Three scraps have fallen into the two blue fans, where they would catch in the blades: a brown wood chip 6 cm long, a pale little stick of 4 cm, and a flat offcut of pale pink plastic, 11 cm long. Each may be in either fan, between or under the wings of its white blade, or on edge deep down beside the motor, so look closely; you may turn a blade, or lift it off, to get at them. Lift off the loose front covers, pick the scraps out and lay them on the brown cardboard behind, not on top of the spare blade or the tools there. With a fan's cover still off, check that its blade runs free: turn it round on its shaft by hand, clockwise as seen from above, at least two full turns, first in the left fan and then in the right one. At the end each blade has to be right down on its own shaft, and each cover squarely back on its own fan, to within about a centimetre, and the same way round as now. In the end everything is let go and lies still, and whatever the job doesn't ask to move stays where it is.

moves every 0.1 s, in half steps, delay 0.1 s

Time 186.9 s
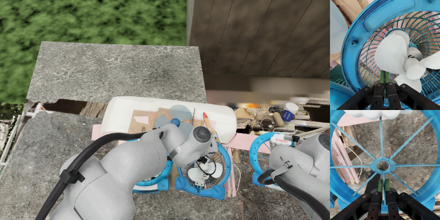C560 R635750308500600499597499477004e580625221 L540770330502600503579500439000e462638269

L576518531491502505500
L594516526494502506500
L575518520494500506500
L574522502495500507500
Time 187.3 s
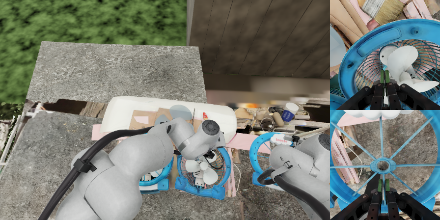C560 R635750308500600499597499477004e580625221 L551769333503600502578499437000e465642274

L574524485495498507500
L580524472495498507500
L562522475495498507500
L549524460495498507500
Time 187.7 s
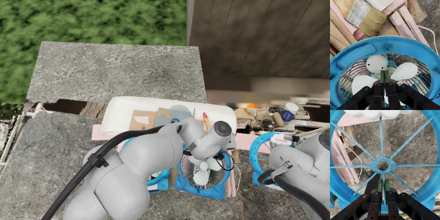C560 R635750308500600499597499477004e580625221 L561769330503600501578498437000e470645276

L535526447498496508500
L530528431498496508500
L521524443498498508500
L498526435497498506500
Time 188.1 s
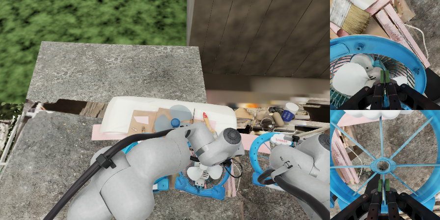C560 R635750308500600499597499477004e580625221 L568770320503600501578498437000e473646274

L476526431498498505500
L460524419498496505500
L464516435
L448510442
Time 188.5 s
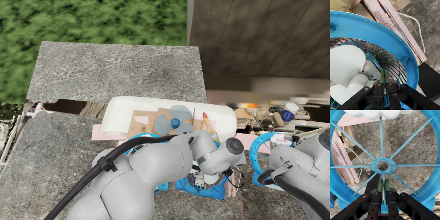C560 R635750308500600499597499477004e580625221 L567773312501600499578499437000e474644272

L432508451
L413510450
L426508461
L418504479
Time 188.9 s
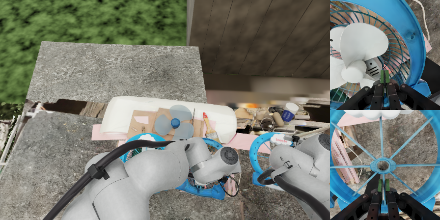C560 R635750308500600499597499477004e580625221 L559775305500600501577501437000e471640267

L414502497
L405502509
L424500507
L434498525
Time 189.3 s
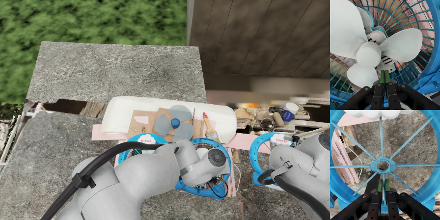C560 R635750308500600499597499477004e580625221 L547775305499600501579501438000e466636264

L444496540
L445496558
L460498547
L477498558
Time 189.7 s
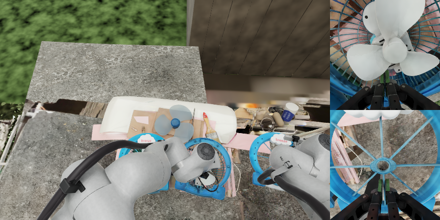C560 R635750308500600499597499477004e580625221 L538775312499600501579502438000e462634263

L495496566
L509494582
L514498567
L532506562492502502500
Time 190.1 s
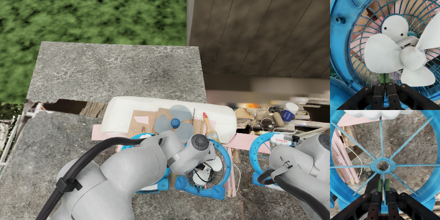C560 R635750308500600499597499477004e580625221 L535772322501600503579502438000e461635264

L552510558490502503500
L570510564490502503500
L558514552493502504500
L565496540493502504500
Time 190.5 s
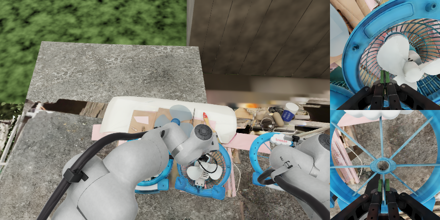C560 R635750308500600499597499477004e580625221 L541770330502600503579500439000e462637269

L573476524494502506500
L561434515494502506500
L546400509494502506500
L526422502494500506500
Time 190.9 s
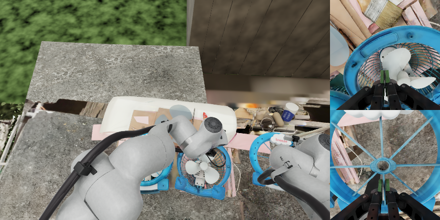C560 R635750308500600499597499477004e580625221 L550763335502600503578500437000e465640271

L511452496491498505500
L501484490491500505500
L499504487490500503500
L501510486490500503500
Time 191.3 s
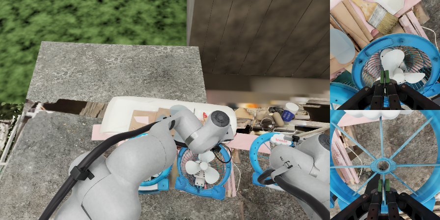C560 R635750308500600499597499477004e580625221 L552754336501600504578502438000e465638269

L501510486490500503500
L504510491492500502500
L504508498
L505506504
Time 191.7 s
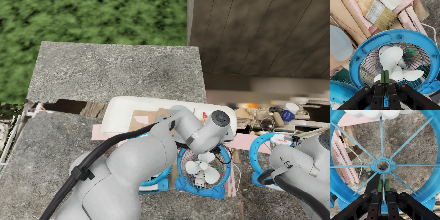C560 R635750308500600499597499477004e580625221 L552755334500600501578501438000e465638269

L503504505
L503502505
hold
hold
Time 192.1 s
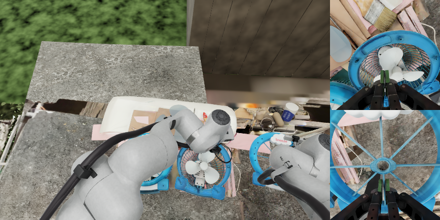C560 R635750308500600499597499477004e580625221 L552756335500600500578500438000e466639270

hold
hold
hold
R472502499503500501495 L476480497500498500526
R442502498 L452462497502494499526
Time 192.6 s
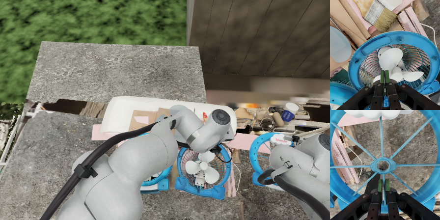C560 R635750308500600499597499477004e580625220 L552756335500600500578500438001e465639270

R438502500 L448460497502494499523
R419498499506500499495 L426452495504492500514
R411496496508502498495 L410452490504492500506
R400496496508504498495 L398452485504492500500
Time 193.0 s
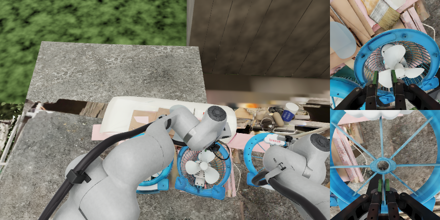C560 R627751308500600499598500479004e578625218 L548751336501600499580499440026e463637267

R422496495508504498495 L413464484505494502500
R420496496510504497495 L406472483507492501500
R417498495510504497495 L403480481507492501500
R407498497510504497495 L392482482506490499500
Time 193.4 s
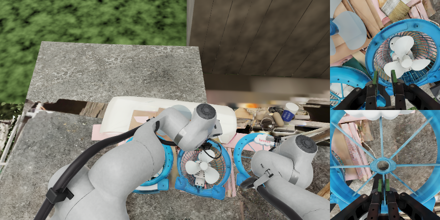C560 R613751308500600500598500479004e574626212 L536746335501600500583499444026e457632258

R425498496510504497495 L413486486506492499500
R423498497510504497495 L410488490508492498500
R420498496510506497495 L408490491510492497500
R409498496511506499495 L398492490510492497500
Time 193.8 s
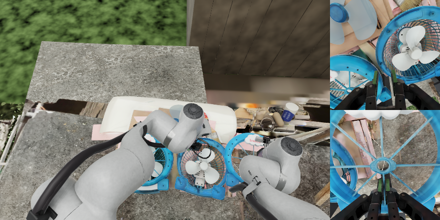C560 R602751307500600502598500479004e572628207 L524744334500600500585499447026e453629251

R427498497510504497495 L417494491510494497500
R425498496510504497495 L413492491511492499500
R423498497510504497495 L410490490512492498500
R409500497511504499495 L399490491511490496500
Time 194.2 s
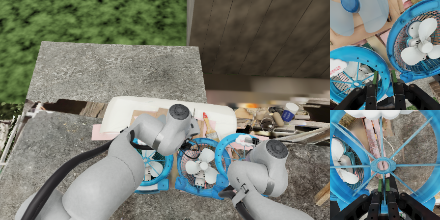C560 R591751307501600504598500479004e571629202 L514743333501600500586500450026e450627245

R430498497509504500495 L418492492510492497500
R427498497509504500495 L414492493511492499500
R423498497508504498495 L411494492511492499500
R410500499510504497495 L401494490512492498500
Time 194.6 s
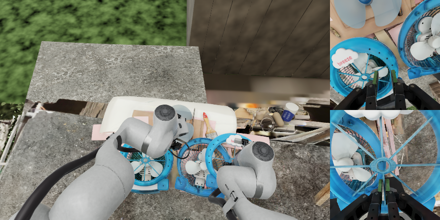C560 R578751307501600506598500479004e571630199 L502741333501600502589500454026e447626237

R428500498510504497495 L418496492511492499500
R431504499509504500495 L416494492511492499500
R431508499509506500495 L411492492511492499500
R422512499509506500495 L399492491511490499500
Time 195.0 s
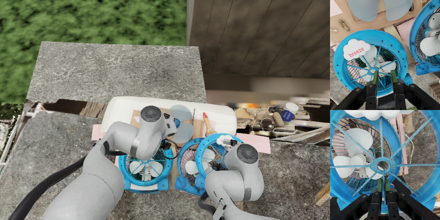C560 R568752306502600508598500479004e571630197 L492740332502600503590500457026e445625232

R425518500508504498495 L390492490512490498500
R432524501506504499495 L387492489512490498500
R442528502 L389492488512490498500
R447534504 L390492487511488499500
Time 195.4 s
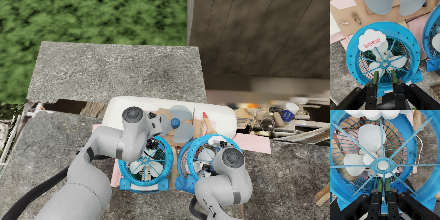C560 R558753306503599510598499479004e570630198 L477738332503600504592499461026e442626225

R448536506 L393492488511488499500
R447538507 L392492486512488500500
R458528507 L390492487510490501500
R470518507 L389494486510490501500
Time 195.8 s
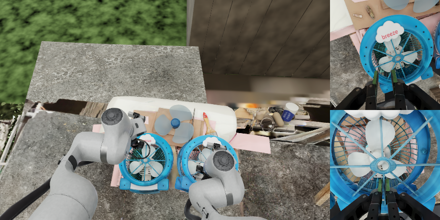C560 R552759306504599511598498479004e570629203 L461736332505600507594498467026e440627218

R480506509 L388494487511490503500
R482500510 L387494485509490504500
R485498510 L392494486508492507500
R485498510 L403496485508492507500
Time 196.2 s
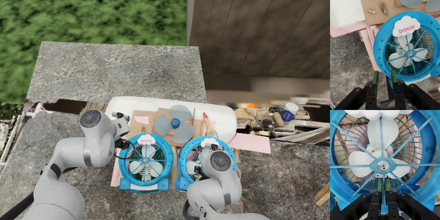C560 R551760306504599511598499478004e570628205 L448735331507599509596496471026e439627214

R488500507 L417496486507494508500
R490502503 L439500485507496508500
R494502501 L449500487505496509500
Re490502499 L454502487504498507500
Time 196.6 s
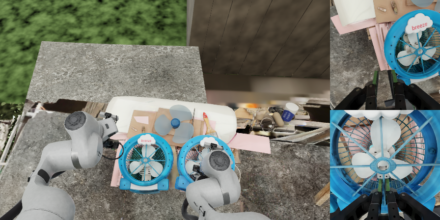C560 R549759307503599511597500477004e569628206 L438734331507599511597496474026e438628212

Re488502495 L454502487504498507500
R504500500 L454502487504498507500
R510498501 L458502486504498507500
R511496503 L461502487504498507500
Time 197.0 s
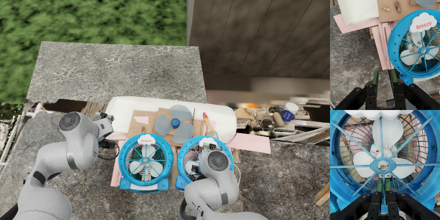C560 R548760306502599511597500476004e568628206 L435734331507599512597496475026e438628211

R508496502 L461502487503498510500
R505496502 L461502487503498510500
R503496501 L467502486502498508500
R502498499 L473502488504498507500
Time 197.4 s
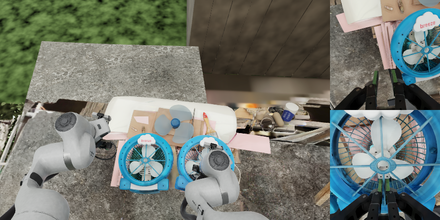C560 R549760307503599511597500476004e568628206 L432733331507599512597496476026e438628211

L477502487502500508500
L480502488502500508500
L482502487502500508500
L482502487502500508500
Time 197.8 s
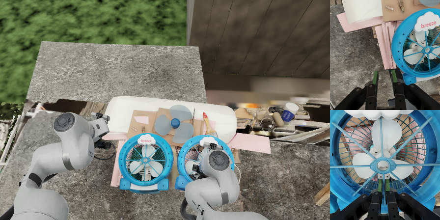C560 R549760307503599512597500477004e568628206 L431733331506599512597497477026e438628211

R503500496 L484502488504500507500
R503500496 L491502491
R503500496 L496500497
R503502496
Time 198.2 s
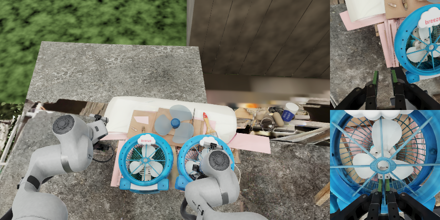C560 R549759307503599512597500477004e568628206 L428733329504599512597499476026e439629209

R503502496 L501502506
R503502496 L501502506
R503502496 L500502504
L500502504
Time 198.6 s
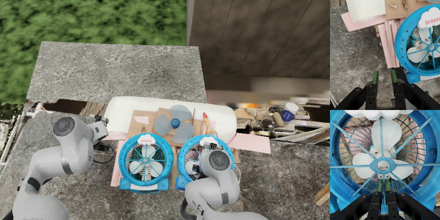C560 R549759307503599512597500477004e568628206 L428733329503599514597500476026e439629208

hold
hold
hold
hold
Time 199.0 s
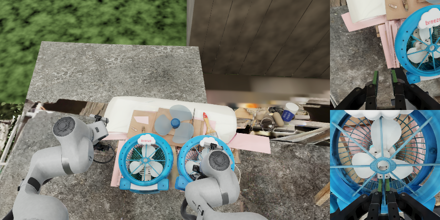C560 R549760307503599511597500477004e568628206 L428733329503599514597500476026e439629208

hold
R495508498
R490518499501498497495
R488526500
R487532501
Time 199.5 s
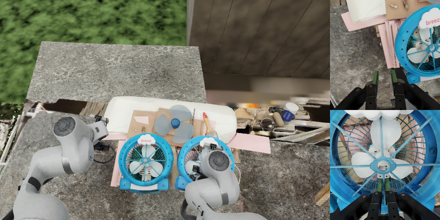C560 R549760306503599511597499478004e568628206 L428734329503599514597500476026e439629208

R488530507
R489530509
R490530510
R490526510
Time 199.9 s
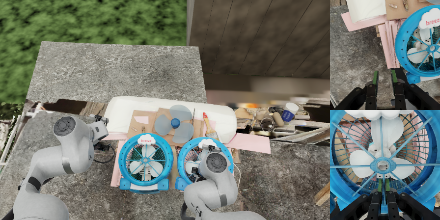C560 R548763305504599511598498479004e567628208 L428734329503599514597500476026e439629208

R489528509
R489528509
R489526509
R490522508
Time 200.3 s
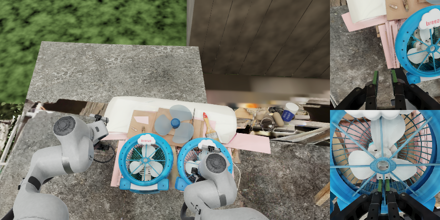C560 R548765305504599510598499479004e567627211 L428734330503599514597500476026e439629209

R491518509
R491514509
R491512509
R491510509504502500517
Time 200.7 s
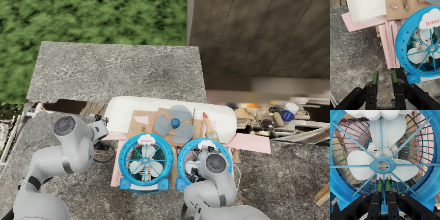C560 R548766305503599510598499479004e566627213 L428734330503599514597500476026e439629209

R491510509504502500517
R492510507502502499516
R494510501500502500507
R496506500
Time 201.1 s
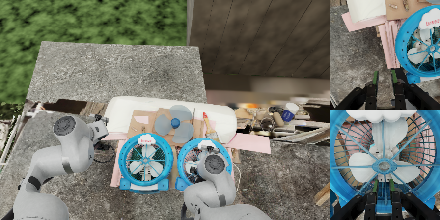C560 R547767306504599512598499478022e567627214 L428734330503599514597500476026e439629209

hold
hold
hold
hold
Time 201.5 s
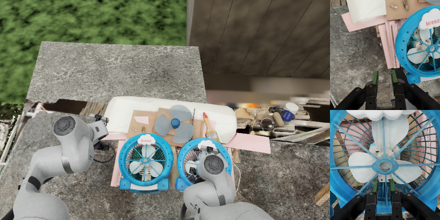C560 R547768306504599512598499478022e567627215 L428734330503599514597500476026e439629209

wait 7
R504480498500498500500
R504462498498496501500
R503436496497492499500
R500418496498488501500
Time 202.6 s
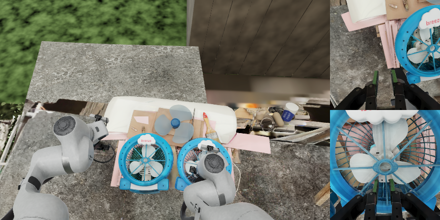C560 R547766307504599512597499478022e567627213 L428734329503599514597500476026e439629209

R502394492498484501500
R506378485497480504500
R524372478497478504500
R539374472498478505500
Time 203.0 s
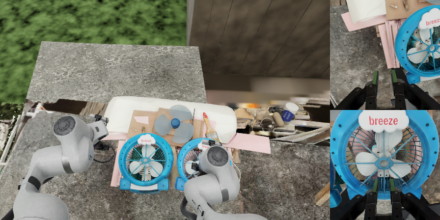C560 R549752308504599510599498483022e569629201 L428734329503599514597500476026e439629209

R547392469498480505500
R549408469497480504500
R531440474497484504500
R513468479499488503500
